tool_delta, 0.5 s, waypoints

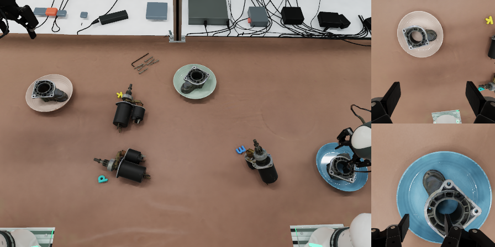R 608 855 321, 0 100 2, 35 2 -94, 58. L -510 592 615, -3 99 -14, 98 1 -18, 88. Camera 951, 3 89 46, 100 -3 0

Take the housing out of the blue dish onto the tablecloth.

R498504555497498498501
